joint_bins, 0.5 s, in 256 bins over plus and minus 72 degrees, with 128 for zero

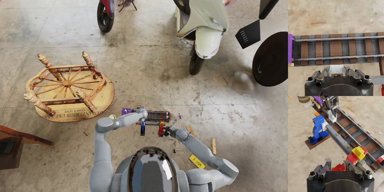R joints -46 42 -20 96 31 -35 -14, 420 -135 152, 37 44 -82, 77 -64 0, 31. L joints -4 -75 77 -60 -130 25 -43, 550 42 120, 24 -2 -97, -9 -100 0, 34. Camera 46 17 1541, 47 1 -88, 0 -100 -1

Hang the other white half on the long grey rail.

133 125 121 128 134 130 132 83 130 128 128 127 127 125 127 0
